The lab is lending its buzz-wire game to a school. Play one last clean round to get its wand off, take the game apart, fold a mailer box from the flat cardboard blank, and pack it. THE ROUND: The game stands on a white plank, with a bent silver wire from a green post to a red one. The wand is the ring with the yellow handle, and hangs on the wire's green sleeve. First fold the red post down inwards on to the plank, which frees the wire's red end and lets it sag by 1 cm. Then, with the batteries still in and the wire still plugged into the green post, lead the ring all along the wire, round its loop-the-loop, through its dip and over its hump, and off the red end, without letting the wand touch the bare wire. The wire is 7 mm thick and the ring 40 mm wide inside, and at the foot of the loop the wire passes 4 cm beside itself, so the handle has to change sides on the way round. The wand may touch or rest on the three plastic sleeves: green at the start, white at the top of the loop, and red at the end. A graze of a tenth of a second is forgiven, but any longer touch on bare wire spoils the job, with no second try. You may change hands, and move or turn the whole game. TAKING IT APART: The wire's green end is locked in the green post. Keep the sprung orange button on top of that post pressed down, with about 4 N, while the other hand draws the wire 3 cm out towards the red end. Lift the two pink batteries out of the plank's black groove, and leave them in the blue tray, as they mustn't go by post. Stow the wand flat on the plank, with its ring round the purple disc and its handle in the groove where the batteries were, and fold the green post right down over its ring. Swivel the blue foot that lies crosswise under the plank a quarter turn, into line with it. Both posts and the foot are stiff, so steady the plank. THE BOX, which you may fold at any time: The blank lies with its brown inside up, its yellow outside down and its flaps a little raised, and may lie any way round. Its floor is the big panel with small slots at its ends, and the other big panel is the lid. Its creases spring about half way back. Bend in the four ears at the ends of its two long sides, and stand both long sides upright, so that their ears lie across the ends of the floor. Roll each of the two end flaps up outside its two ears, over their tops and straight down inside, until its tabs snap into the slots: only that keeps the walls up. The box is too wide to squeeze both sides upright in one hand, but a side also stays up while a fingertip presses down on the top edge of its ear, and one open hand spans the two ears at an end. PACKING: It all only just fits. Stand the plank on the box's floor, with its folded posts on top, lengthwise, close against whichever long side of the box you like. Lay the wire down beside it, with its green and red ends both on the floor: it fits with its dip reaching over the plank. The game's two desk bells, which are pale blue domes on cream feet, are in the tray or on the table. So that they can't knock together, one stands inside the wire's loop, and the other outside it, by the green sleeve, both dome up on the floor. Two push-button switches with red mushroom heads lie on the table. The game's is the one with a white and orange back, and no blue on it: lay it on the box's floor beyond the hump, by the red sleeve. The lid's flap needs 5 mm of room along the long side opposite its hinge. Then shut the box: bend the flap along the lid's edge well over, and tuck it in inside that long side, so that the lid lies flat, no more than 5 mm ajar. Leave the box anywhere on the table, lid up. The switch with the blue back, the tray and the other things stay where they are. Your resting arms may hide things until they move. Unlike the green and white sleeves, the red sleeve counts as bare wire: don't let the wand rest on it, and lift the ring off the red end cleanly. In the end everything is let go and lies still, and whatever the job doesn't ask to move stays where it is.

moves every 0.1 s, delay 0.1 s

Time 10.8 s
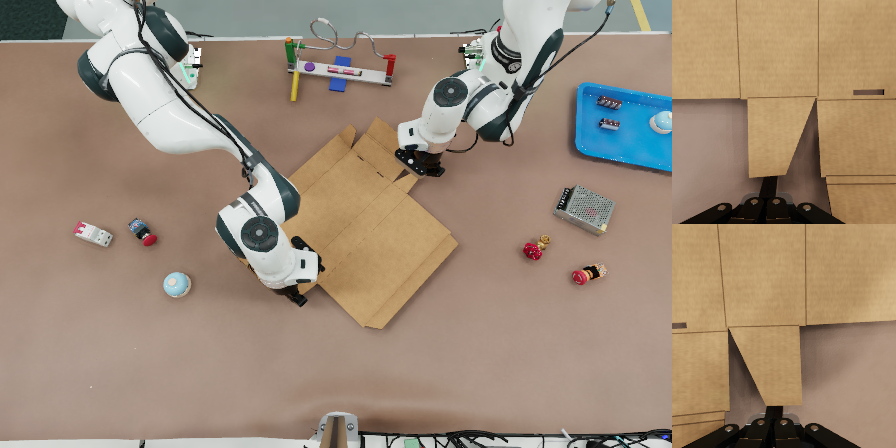C569 R468759297508599485569484430001e398654399 L558758387500600499429501570000e609601433

hold
hold
R504495504501500498500 L498498496501501499500
R509492508 L495496492
R508486513 L493490491
R507481517503501500500 L491485491
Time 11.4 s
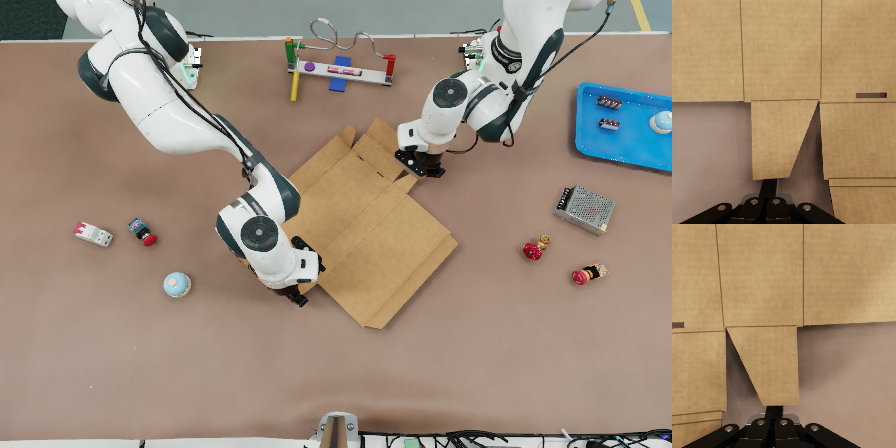C569 R469759297509598485570483430001e399653400 L558757385501600499429501570000e609600434

R505476519503501500500 L490482494
R505474523503501501500 L488478496
R507474527503501501500 L486475496
R508474529503501501500 L486474495
R508476532504502501500 L485475493
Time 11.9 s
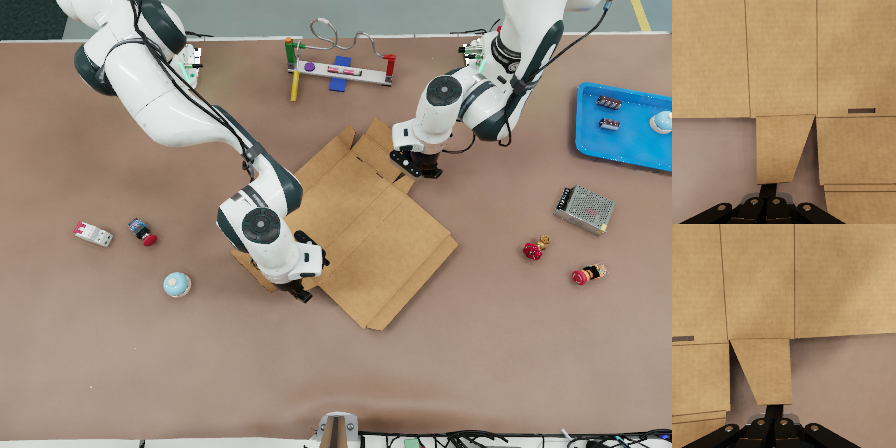C569 R473751298510598484571482432001e399649401 L554751382502600498429503571000e610599436

R509478534505503501500 L485476492
R503471526504504500500 L487476494
R498464516503504499500 L489475496503500501500
R488464527500503498540 L489474502505494502540
R480467543499502498540 L488473508507488502540
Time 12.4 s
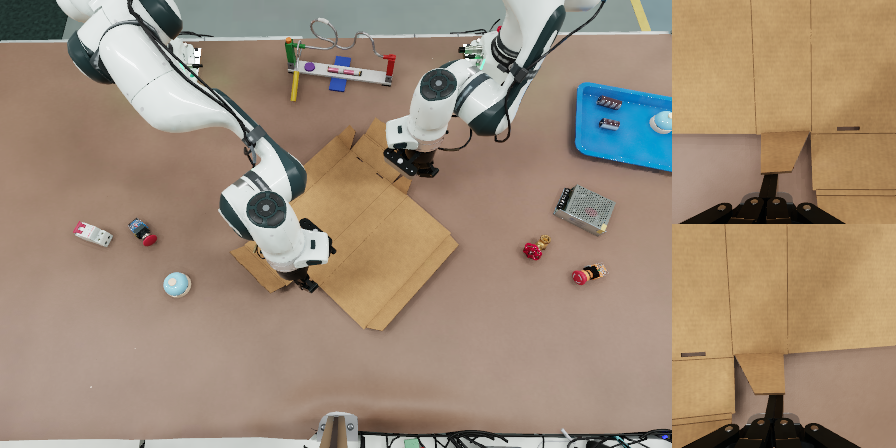C569 R476742301511598483570480432002e397640404 L550743379503600498428504569000e610598440

R477477571497501495540 L476482500510476503540
R475484593497501493540 L464492491512465502540
R473489609496501492540 L452501482513457502540
R470491617495501492540 L442510478515454503540
R467491617494502492533 L437517477516454504535
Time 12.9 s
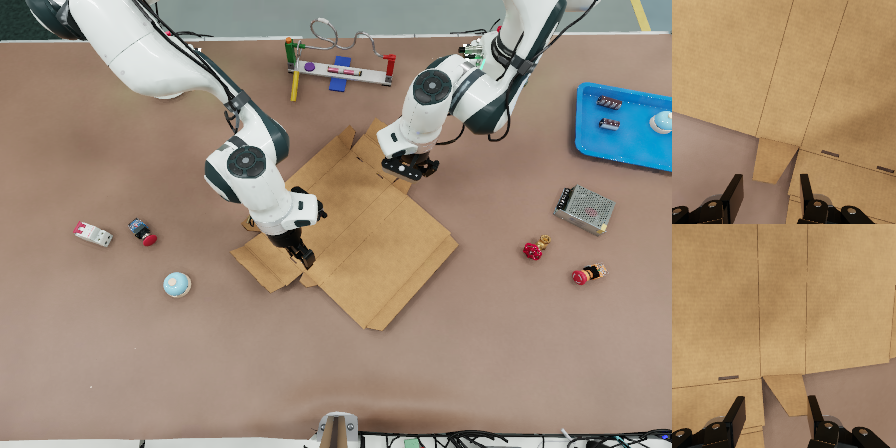C569 R475737323522595476569467435068e391621415 L541735375501600506406499535063e608600437

R466490615494502492520 L436521476517453504522
R467491612494502492507 L437521475517453503510
R469491609494502492500 L437519474517453503500
R473500587495503494500 L437517474517453503500
R478505564497503495500 L452513482513467503500
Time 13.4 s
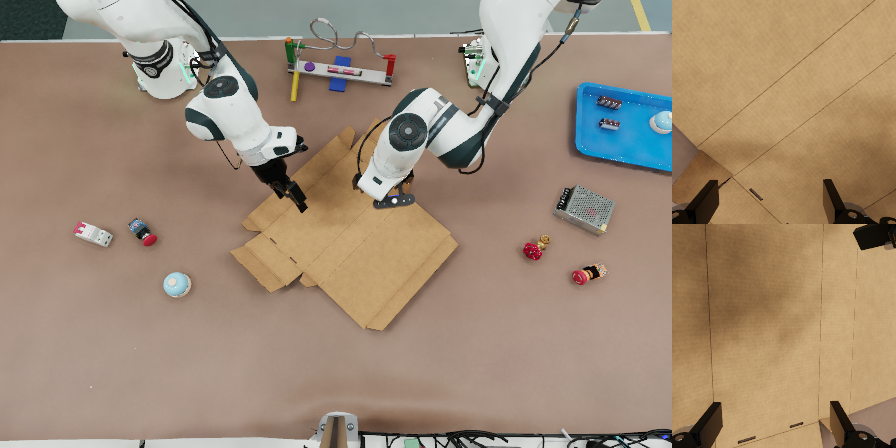C569 R470736355533589469565455439088e387605431 L523739366493598517402497481085e601609424

R484513547499503496500 L453512483513467503500
R490514534499502497500 L466509490510477504500
R493511524 L459510486510471505500
R495507517 L452513481511465505500
R495504511502503499500 L457528482509471504500
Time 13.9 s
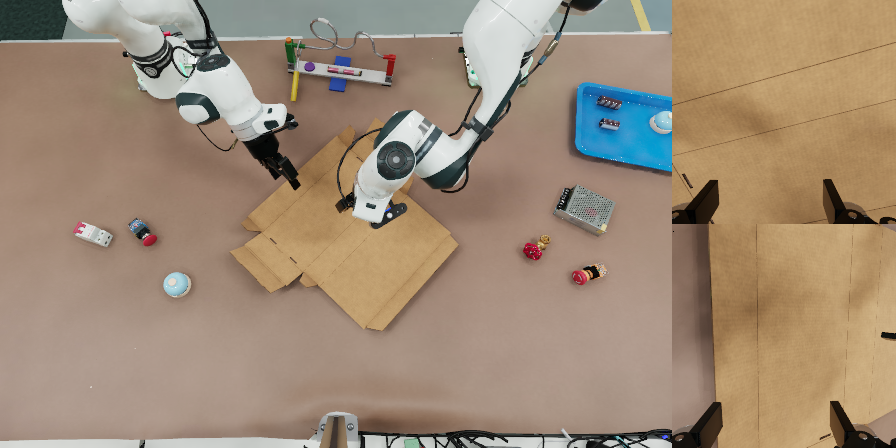C569 R466740369536587465564450442088e395603443 L509742359483596522420500441085e595619416

R494502507502503498500 L465545485506481504500
R494501506502504498500 L476550491504492504500
R494502507502503498500 L483548495503497505500
R495502508502503499500 L487538497503498505500
R497501507 L489528497503498505500
